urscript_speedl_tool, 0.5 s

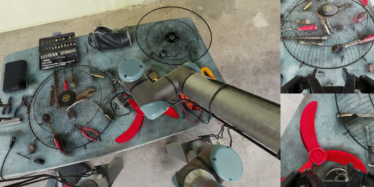R -29 650 202, 0 100 0, -72 0 70, 77. L -654 637 133, 41 90 12, 29 0 -96, 63. Camera 757, 0 94 34, 100 0 0

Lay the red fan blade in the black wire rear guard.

speedl(in_tool([0.002, -0.014, 0.005, 0.00, 0.00, 0.00]), a=5) # right
rq_move(27) # right
speedl(in_tool([0.000, 0.000, 0.000, 0.00, 0.00, 0.00]), a=5) # left
rq_move(73) # left
